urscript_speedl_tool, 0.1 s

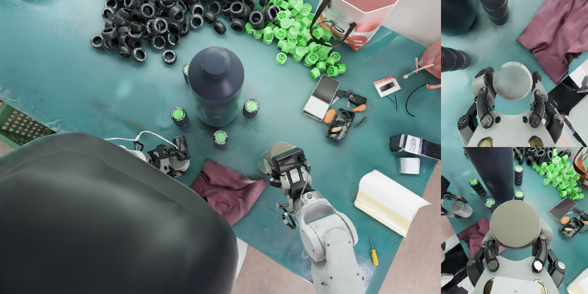R 156 799 100, -32 53 79, 93 1 37, 72. L -131 949 101, 55 82 15, 27 0 -96, 69. Camera 1007, 0 99 15, 100 0 0

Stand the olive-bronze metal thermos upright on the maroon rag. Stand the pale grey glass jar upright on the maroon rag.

speedl(in_tool([-0.042, 0.000, 0.019, 0.00, 0.00, 0.00]), a=5) # right
rq_move(188) # right
speedl(in_tool([-0.033, 0.000, 0.029, 0.00, 0.00, 0.00]), a=5) # left
rq_move(193) # left
